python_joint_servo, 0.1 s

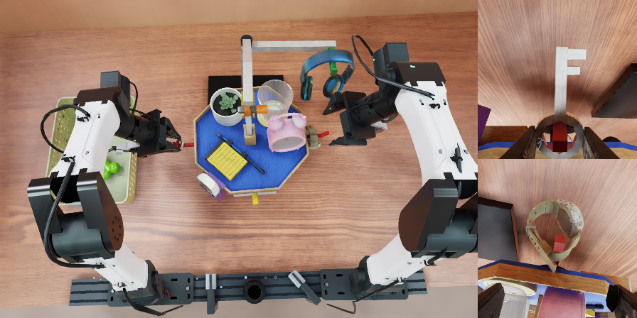R joints -1 105 89 -73 -30 80, 345 -180 165, 4 49 -87, -99 -12 -11, 73. L joints 5 106 79 -65 35 -84, 337 187 116, 2 -57 -82, 100 2 1, 31. Camera 33 31 895, 32 0 -95, -2 -100 -1
right.servo_j([-0.023, 1.825, 1.548, -1.274, -0.518, 1.388])
right.gripper.move(0.073)
left.servo_j([0.092, 1.855, 1.370, -1.134, 0.613, -1.474])
left.gripper.move(0.031)

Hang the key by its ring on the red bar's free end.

left.servo_j([0.098, 1.886, 1.378, -1.139, 0.661, -1.452])
left.gripper.move(0.000)
